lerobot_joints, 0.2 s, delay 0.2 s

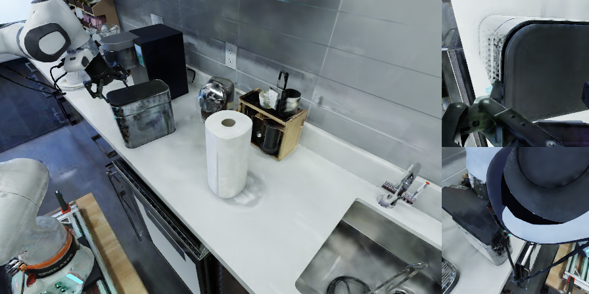R joints -31 -48 65 -131 37 119 109, 387 334 229, 31 -2 -95, 95 -7 31, 88. Camera 163 -527 698, 48 56 -68, 76 -65 0
{"j1.pos": -30.8, "j2.pos": -48.2, "j3.pos": 65.1, "j4.pos": -131.3, "j5.pos": 37.2, "j6.pos": 119.1, "j7.pos": 108.9, "grip.pos": 100}

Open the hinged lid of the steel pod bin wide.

{"j1.pos": -21.2, "j2.pos": -62.0, "j3.pos": 65.7, "j4.pos": -142.0, "j5.pos": 40.6, "j6.pos": 131.6, "j7.pos": 112.8, "grip.pos": 100}
